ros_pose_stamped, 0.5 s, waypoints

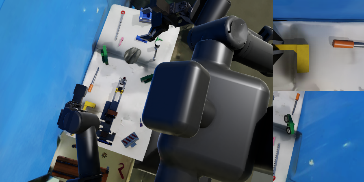R 256 -328 242, 79 22 -58, 26 -97 -1, 107. L 400 75 17, 0 -12 -99, -100 -3 0, 10. Camera 124 99 1150, 6 -18 -98, -95 -32 0
right_pose: {position: {x: 0.2556, y: -0.3280, z: 0.2422}, orientation: {x: -0.881, y: -0.114, z: -0.454, w: 0.063}}
right_gripper: {position: 0.1066}
left_pose: {position: {x: 0.3999, y: 0.0750, z: 0.0169}, orientation: {x: 0.717, y: -0.694, z: 0.043, w: 0.041}}
left_gripper: {position: 0.0104}

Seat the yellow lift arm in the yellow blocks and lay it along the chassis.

left_pose: {position: {x: 0.3927, y: 0.0731, z: 0.0395}, orientation: {x: 0.718, y: -0.694, z: 0.042, w: 0.041}}
left_gripper: {position: 0.0000}
